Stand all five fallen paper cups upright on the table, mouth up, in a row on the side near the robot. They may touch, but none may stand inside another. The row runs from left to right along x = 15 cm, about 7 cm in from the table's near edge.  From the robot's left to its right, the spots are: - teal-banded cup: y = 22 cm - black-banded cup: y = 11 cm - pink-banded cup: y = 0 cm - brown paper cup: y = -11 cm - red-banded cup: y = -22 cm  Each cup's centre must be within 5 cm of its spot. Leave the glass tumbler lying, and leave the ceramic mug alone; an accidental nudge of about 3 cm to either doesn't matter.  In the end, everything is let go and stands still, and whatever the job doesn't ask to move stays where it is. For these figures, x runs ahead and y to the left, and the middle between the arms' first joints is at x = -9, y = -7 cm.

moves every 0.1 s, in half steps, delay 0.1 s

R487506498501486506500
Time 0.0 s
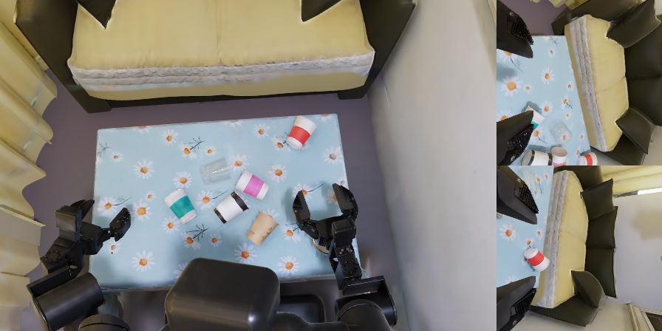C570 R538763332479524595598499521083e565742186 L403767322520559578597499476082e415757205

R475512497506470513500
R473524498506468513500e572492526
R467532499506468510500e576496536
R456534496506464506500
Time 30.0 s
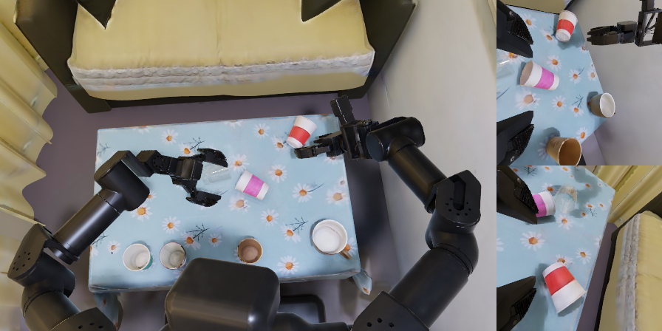C570 R534799372438575524574545550083e594706289 L481786339574567498479521404083e386730269

R524500558492536498500 L546540526502510511500
R525502548493534497500 L541542522503512510500
R515500528496520500500 L524528513501508506500
R508500521496522500500 L512520509500506507500
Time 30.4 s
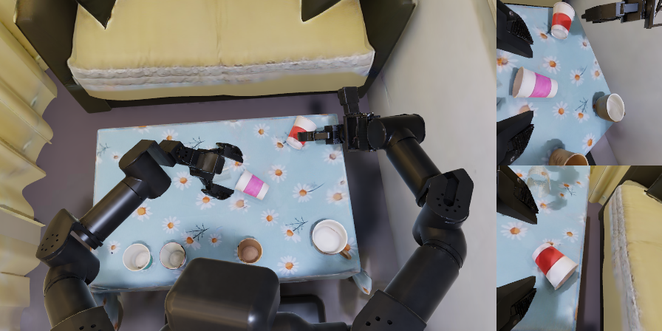C570 R539800382447578534585546527083e589709292 L490794344569572494470521407083e398732278

R510500524492532498500 L509520506501510509500
R508500521492534498500 L511520503502512511500
R505498520492534498500 L508520502502510511500
R507500519493534500500 L507520503502510511500
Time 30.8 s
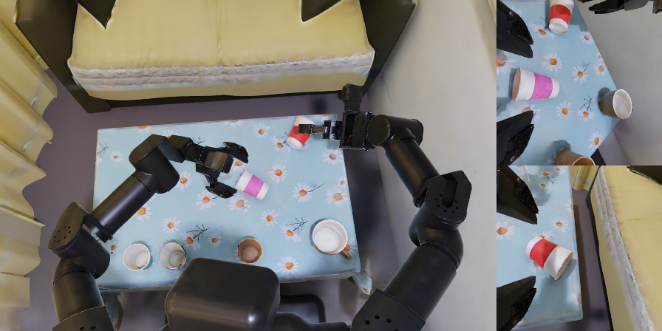C570 R541801385457581539589545506083e589710292 L492797345564576490463519409083e403731282

R505498520493534500500 L505522501502512511500
R500498512496520500500 L503512501501506506500
R497496511497516499500 L501510502500506504500
R502496515495522499500 L498514501501506506500
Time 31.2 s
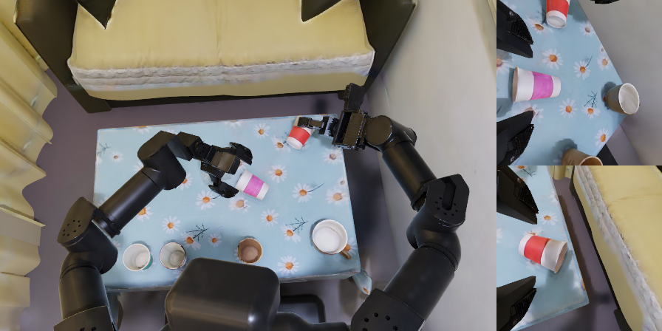C570 R543802388467584543589543485083e588713291 L493800345560579487457518412083e407731284

R499496514496520500500 L501514502501506506500
R499496510498510501500e495514496 L500508500500504504500
R502498508498512501500e497516495 L500506500500504504500
R499498510497518502500 L500510500500506504500
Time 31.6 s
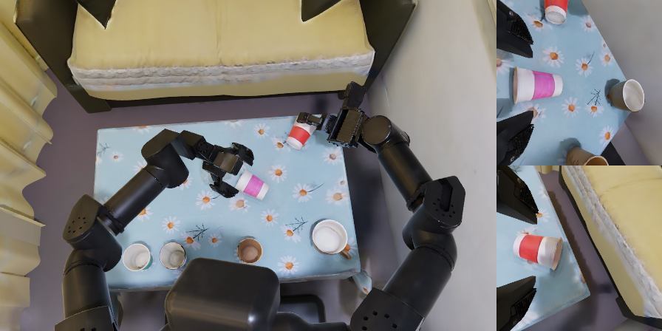C570 R544802390473586544587541474083e587715291 L493803345557581486453517413083e410730286

R500498512497518499500 L500512500501506506500
R497498511497516499500 L498510501501504506500
R498496508498508501500 L500504500
R496494505
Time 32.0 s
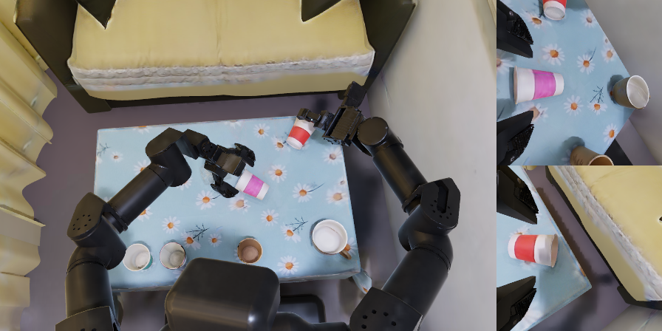C570 R544803391478587544584539463083e586717291 L494804345554583484450516415083e412730287

R500494504
R500492504
R500492504
R500492504
R500494504
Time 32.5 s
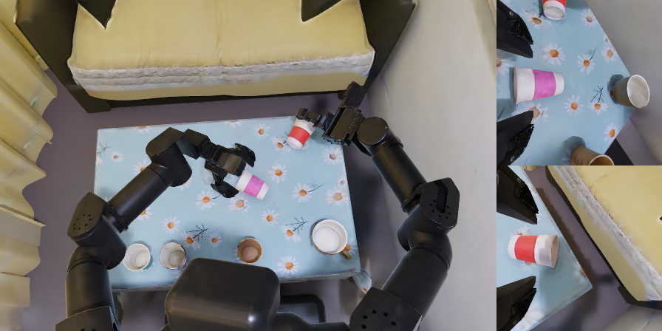C570 R544802391478587544584540462083e586717291 L493804345553583484450516415083e412730287

R499496503
hold
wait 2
R490504495495508491500 L503512501
R481510488490516483500 L507522500500498500500
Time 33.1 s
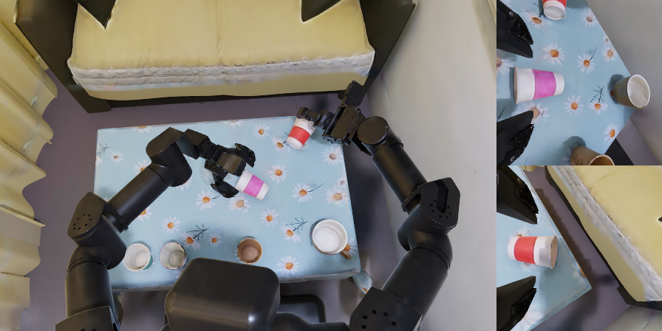C570 R545802392483588543584537459083e584717291 L493805345553583484450516415083e413730287

R464528491493510488500 L512534497
R469546500496506493500 L514544496
R492554502496504493500 L511538495
R496550505 L507528496
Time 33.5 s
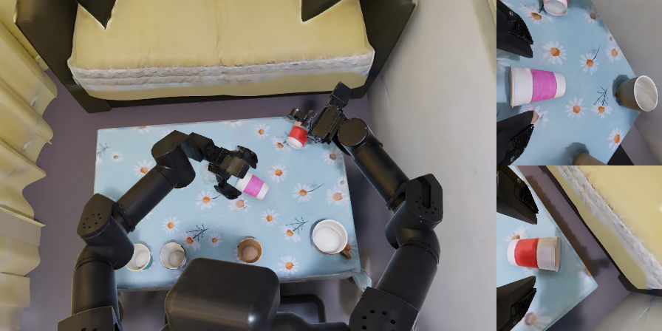C570 R539807392490591541583531453083e579720293 L496811345553583485451516415083e417731287

R500536504 L505520497
R502524503 L505518497
R502520503 L506518499
R499520503 L506518499
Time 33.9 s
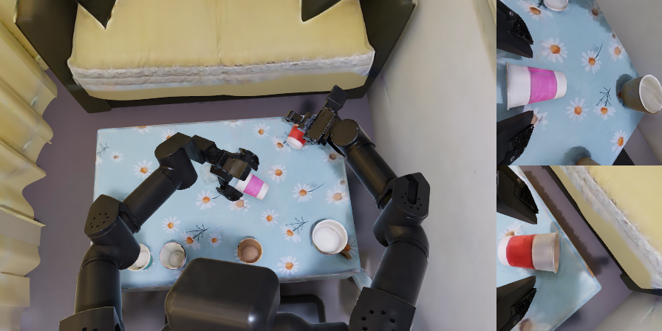C570 R538814393491591541583530453083e573722296 L497815346553583485451516415083e421732287

R498522501 L505518497
R499520503 L505518497
R498520501 L505518497
R499516503 L503516498
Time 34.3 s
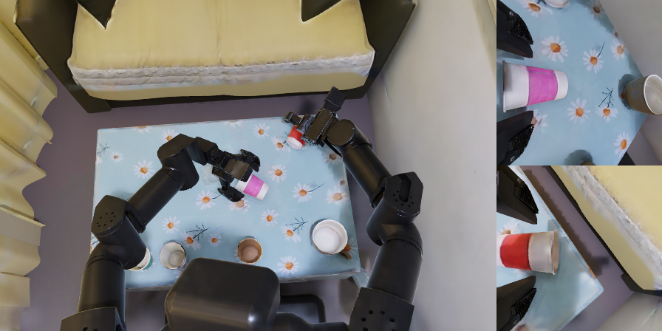C570 R538817394491591541583530453083e570722296 L497818346553583485451516415083e424732288

R500514500 L503512498
R501512502 L503510498
R500514500 L503510498
R500512500499500498494 L503510498500500500494
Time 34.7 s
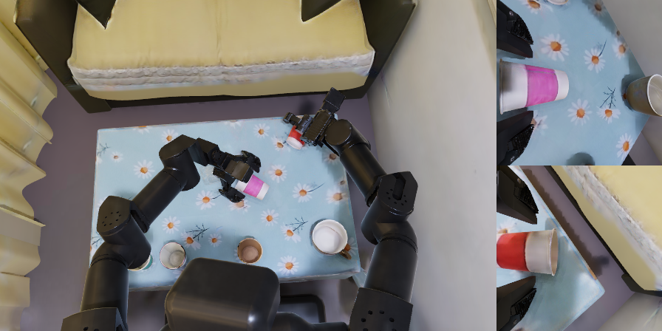C570 R537819394491591541583530453083e567723297 L498820346553583485451516415083e426732288

R502512499499500498494 L503510498500498500494
R500508500500500500487 L502506496499500498494
R502504499500500500487 L500504496497500499487e502496503
R501504497499500498487 L501502497500500500487
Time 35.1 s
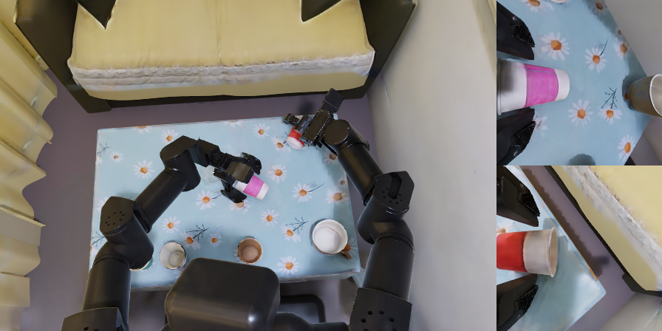C570 R537821395491591541583530452072e566723298 L498822345553583484451515414075e428732288

R501504497499500498487 L501500502500500500487
R501504497499500498487 L498500501500500500487
R501504497500500500494 L498500501500500500487
R501504497500500500494 L498500501500500500494
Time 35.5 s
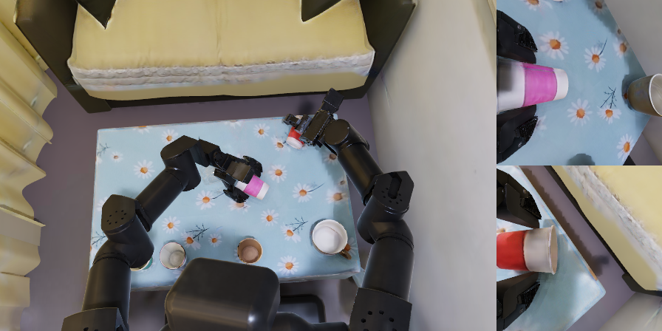C570 R537820395491591541583529452070e566723298 L498822345553583484451515414067e428732288

R501504497500498500494 L500500500500500500494
R501504497499500498504 L500500500500500500494
R501504497 L500500500500500500504
R501502497
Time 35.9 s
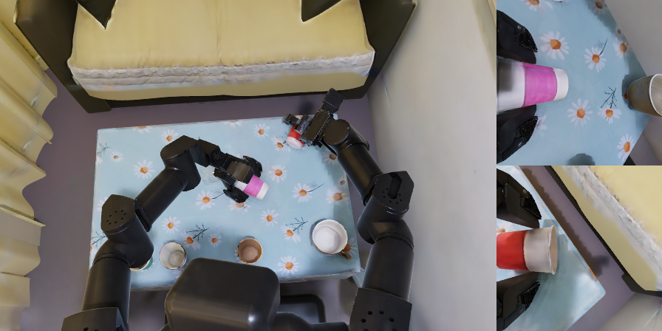C570 R537820395491591541583529452070e566723298 L498822345553583484451515414067e428732288

R501502497
R501504497
R500488493 L499484498
R501474490500498500500 L497468495
R499454479509498499500 L495454489507506500500
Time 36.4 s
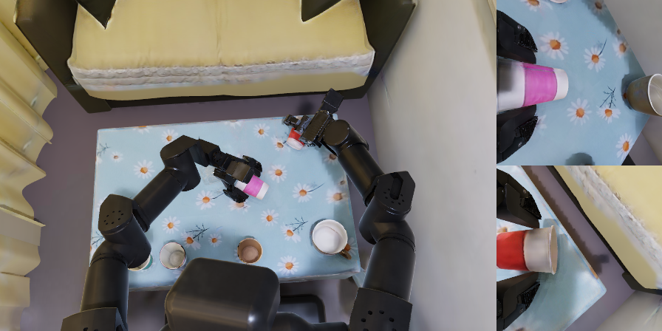C570 R538820393492591540583528452070e569723297 L498820345553583484451515414067e425732288

R493442469512498497500 L492446484513512499500
R484450454514494496500 L490448480522520501500
R477454455517494497500 L489456481526524505500
R483462449517494497500 L488458477528526504500
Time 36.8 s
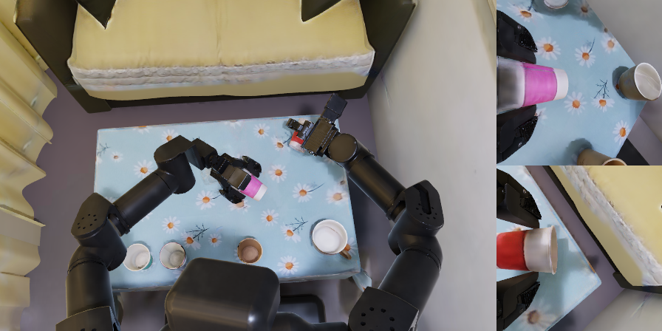C570 R539810387495588548585529456070e584723289 L496810341551585489442524422067e411730286

R485462448517494497500 L488458477530526503500
R486466446514496496500 L485462476528528504500
R486468446514496496500e536510452 L487462475528528504500
R486470446516494495500e532512453 L487462475530526503500
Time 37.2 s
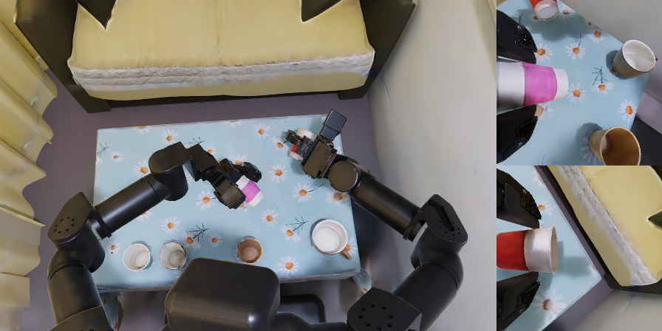C570 R537803375498581558588529462070e595723278 L493801336547588499426538444067e400726283

R488474442517496497500 L487464475528526504500
R488476442517496497500 L488468472528528504500
R486480438516496495500 L489468474530528503500
R486484438515496493500 L486472473528528504500
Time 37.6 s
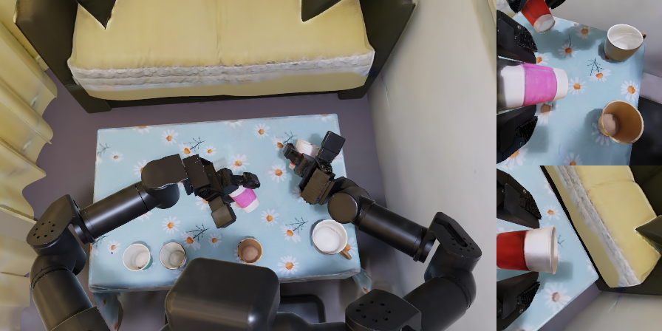C570 R536798364500573568590530468070e600725269 L491795331545589509417545468067e391723280

R485486437515496493500 L488472472528526504500
R488488437516496495500 L488470472528526504500e466492474
R488490435514496496500 L488472468527528502500e467494473
R491492435515496493500 L486472469527526502500
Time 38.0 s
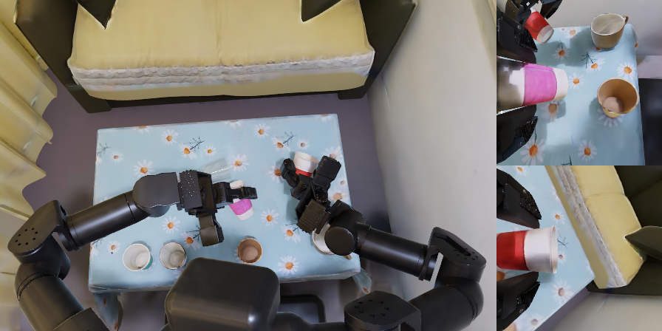C570 R534795354501565576592529474070e603726264 L488790326545588517412547491067e385720277

R488492437515496493500 L485474467528526504500
R488498435516496495500 L485476464530528503500
R489498436516496495500e500522458 L484476463530528503500
R490502434515498493500e497524457 L483480461528526504500
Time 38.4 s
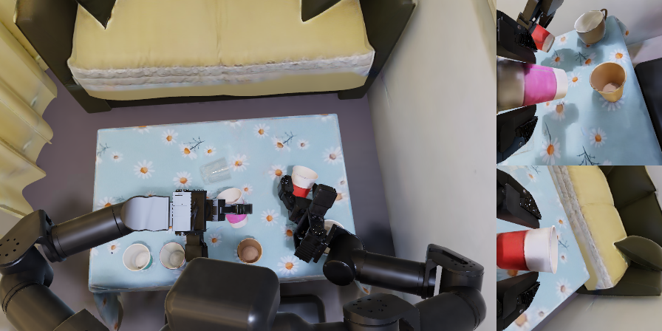C570 R532792342502554584594527480070e604729257 L485785320547584526412544518067e378717271

R489498439516498495500 L484480458528526504500
R488504437515496493500 L484486454528526504500
R492506437516496492500 L483492449525526503500
R490508438516496492500 L484504447525526503500
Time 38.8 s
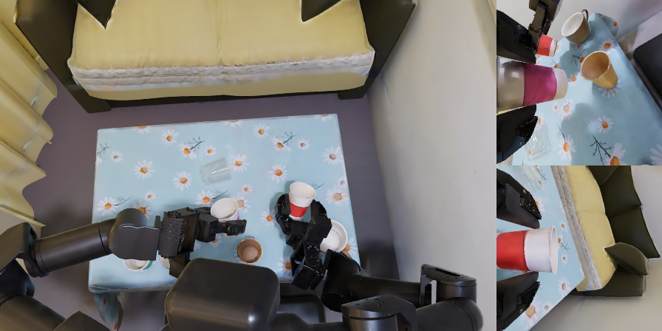C570 R530791328502540591596524487070e602734249 L482781310552578535418534546067e371713262

R493512439516498492500 L482510448528526504500
R490514438516498492500e483530445 L486524446526526505500
R490516438516498492500e481530437 L488536449526526505500
R494518443516498492500 L492548456525526503500
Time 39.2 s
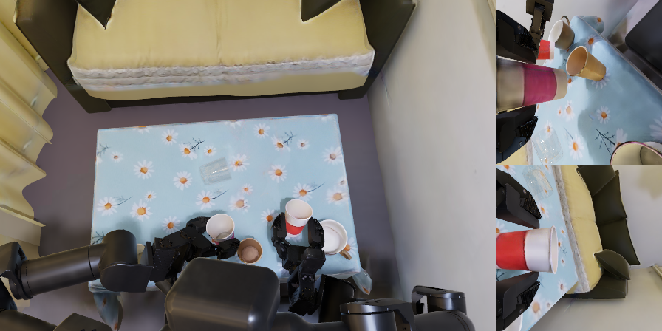C570 R527792317501529596598520493070e599739242 L479784302556572540427521565067e366712254

R495518445518498491500 L495556461525526503500
R493524446518498491500 L496562470524524504500
R489530443518496491500e462530437 L496566474524524504500
R490534452519496489500e456530431 L499564482515516502500
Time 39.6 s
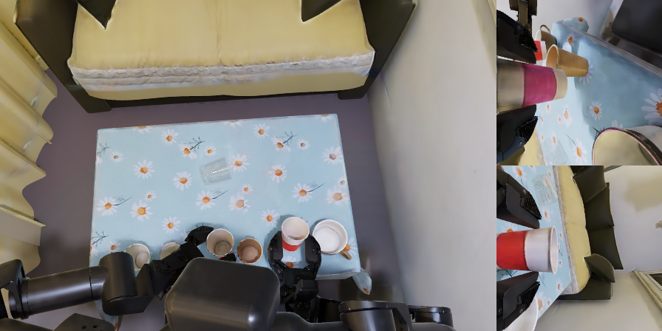C570 R523795304499512599599515500070e593745232 L478796296563565543442502582067e365715247

R498538459517500490500 L501564483505506501500
R505522481510500494500 L505536490e508524490
R504518491510500494500 L504526491e505518490
R499514491519498493500e455520464 L504522500
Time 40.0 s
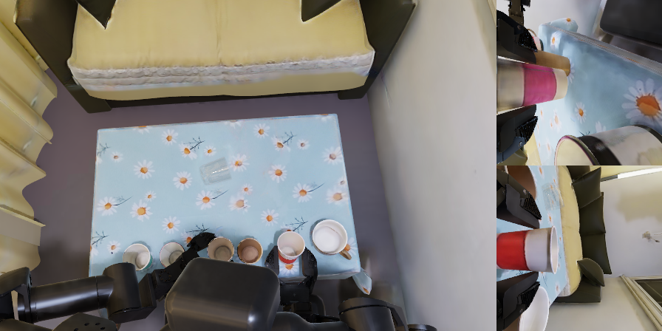C570 R523800298498504600599510502070e585750224 L478805294564564543444500583067e366719246

R498520492523498491500e442526463 L502524499
R512524493521500488500 L503520498
R509522499519500489500 L502520496
R505520501516498492500e445522498 L505520497
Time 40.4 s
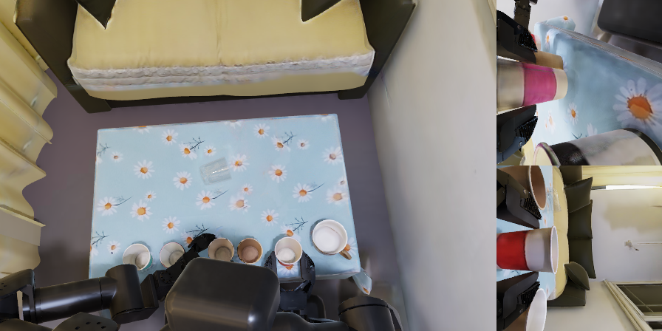C570 R521803295495489599600503506070e576754220 L478809294564564543444500583067e367722246

R503512505510500497500e459512487 L503512498
R514516503 L503510498
R507512503502502499500 L503510498
R502510503 L505512497
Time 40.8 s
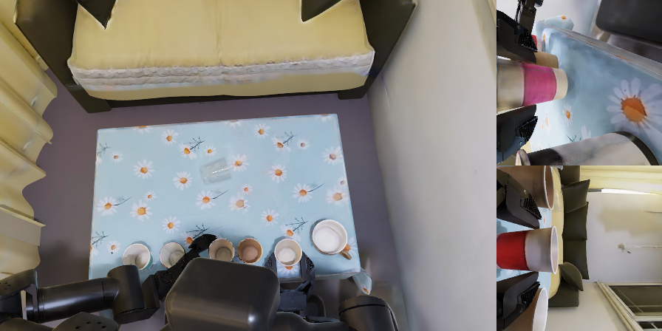C570 R521806294494484598600501506070e568757219 L478812294564564543444500583067e368723246

R503504505e478504487 L505506497
R502504503e477502481 L503506498
R510510501 L503508498
R509512504 L503510498
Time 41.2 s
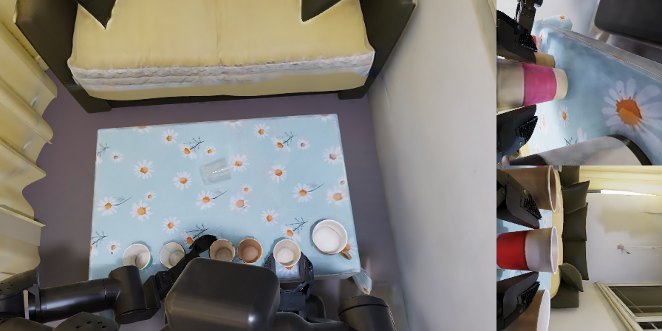C570 R521808294494483598600501506070e564758218 L478814294564564543444500583067e369724246

R503508505 L503508498
R501504506 L503504498
R502504503 L503502498
R502504503
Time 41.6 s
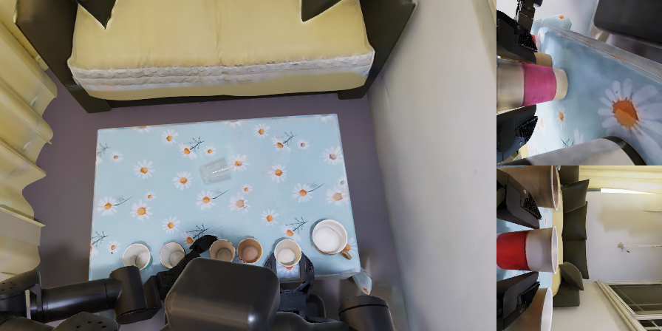C570 R521809295494482598600502506070e562759219 L478815294564564543444500583067e369725246

R502504503
R502504503
R502504503
R502504503
R502502503
hold
R502502499501500497514 L498498497500502500516
R502502496501500497513 L497496495500502500516
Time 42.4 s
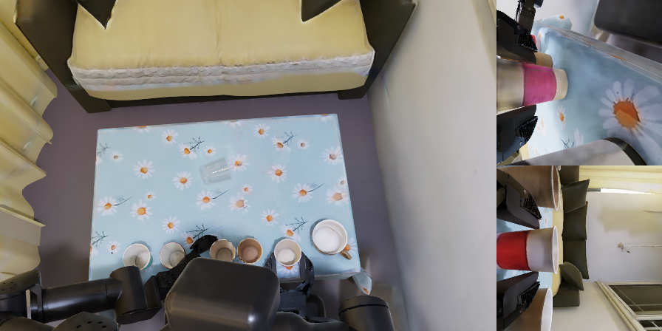C570 R521809295494482598600501506070e562759219 L478815294564564543445500583068e369725246

R503502493501500497511 L493494497500500500513
R503500493500500500506 L493492500500500500507
R504500491e491498482 L493490500
R503498489499502503500e489498481 L494488501502498499500
